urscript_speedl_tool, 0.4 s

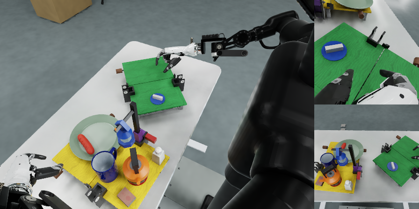R 13 604 719, -67 58 -46, -68 -25 69, 42, tips -16 114 201, -17 171 214, -29 117 165, -49 121 160, -70 124 156. L -280 516 235, 29 70 65, -92 2 39, 48, tips 19 96 206, 20 174 209, 30 114 157, 51 119 153, 72 124 149. Camera 697, 0 77 64, 100 0 0

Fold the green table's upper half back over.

speedl(in_tool([-0.213, 0.092, -0.159, -0.20, 0.11, 1.08]), a=5) # right
rq_move(127) # right
set_thumb([0.000, 0.000, 0.000]) # right
set_index([0.000, 0.000, 0.000]) # right
set_middle([0.000, 0.000, 0.000]) # right
set_ring([0.000, 0.000, 0.000]) # right
set_little([0.000, 0.000, 0.000]) # right
speedl(in_tool([0.000, 0.000, 0.000, 0.00, 0.00, 0.00]), a=5) # left
rq_move(118) # left
set_thumb([0.000, 0.000, 0.000]) # left
set_index([0.000, 0.000, 0.000]) # left
set_middle([0.000, 0.000, 0.000]) # left
set_ring([0.000, 0.000, 0.000]) # left
set_little([0.000, 0.000, 0.000]) # left
